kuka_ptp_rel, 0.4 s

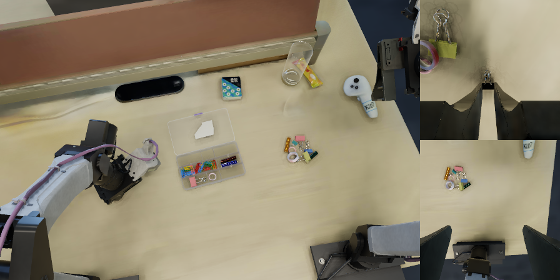R joints -12 86 110 -88 -4 -9, 272 -359 317, 44 -1 -90, -3 -100 0, 87. L joints -14 93 49 -41 11 51, 238 243 20, 2 -21 -98, -91 -41 7, 14. Camera 3 43 868, 38 -6 -92, -16 -99 0

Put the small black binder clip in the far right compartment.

L: PTP_REL {A1 0.04, A2 -3.05, A3 5.60, A4 -8.54, A5 -0.04, A6 0.09}
L: GRIP(0.0)
